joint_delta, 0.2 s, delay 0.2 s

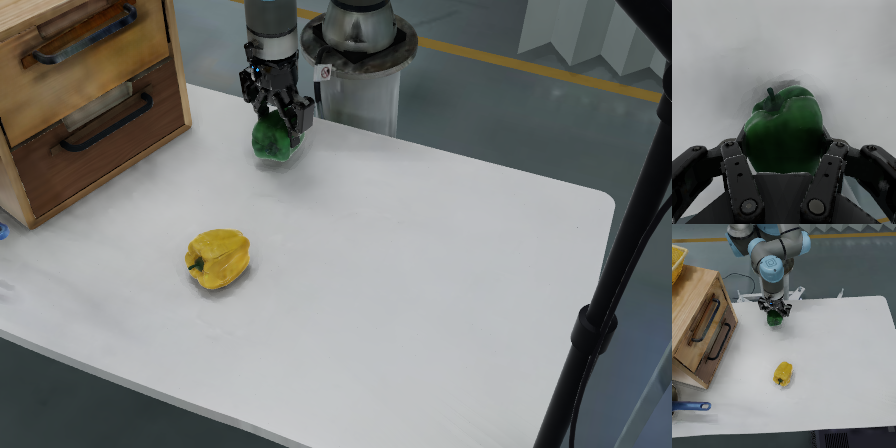R joints 141 -90 -134 -47 90 41, 343 211 58, 0 0 -100, 19 -98 0, 67. Camera 895 1075 929, -42 -54 -73, -79 61 0

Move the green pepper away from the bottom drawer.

R508487480535500508460
